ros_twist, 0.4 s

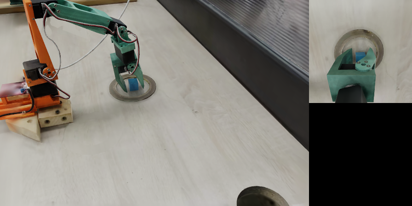R 159 44 17, 10 3 -99, 99 0 10, 30. Camera 94 -456 367, 17 75 -63, 97 -22 0

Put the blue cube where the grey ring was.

twist: {linear: {x: 0.000, y: 0.003, z: -0.002}, angular: {x: 0.00, y: -0.01, z: 0.00}}
gripper: {position: 0.000}
